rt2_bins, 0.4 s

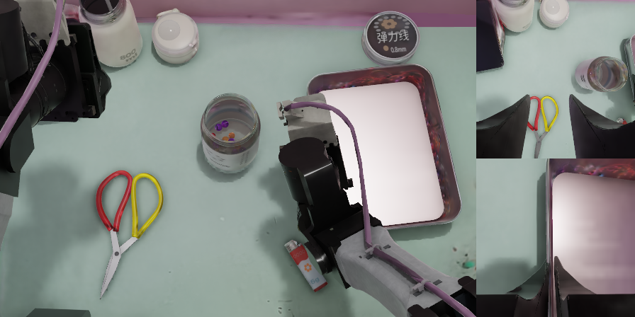R 301 -124 35, 82 -3 -57, 15 -96 26, 3. L 305 177 266, 71 -20 -67, -8 -98 20, 41. Camera -1 -12 954, 30 1 -95, 4 -100 0

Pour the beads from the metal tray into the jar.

0 128 128 128 128 128 127 131 128 128 128 128 128 128 135
